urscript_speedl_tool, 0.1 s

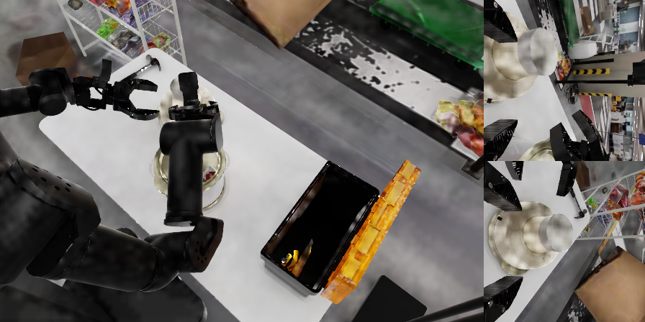R -151 827 721, -14 60 79, 99 1 16, 93. L -262 862 773, 92 35 16, 18 0 -98, 104. Camera 1024, 0 85 53, 100 0 0

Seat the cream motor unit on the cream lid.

speedl(in_tool([0.096, -0.057, 0.177, 0.28, 0.07, -0.21]), a=5) # right
rq_move(0) # right
speedl(in_tool([-0.058, -0.132, 0.068, 0.06, 0.34, 0.01]), a=5) # left
rq_move(0) # left
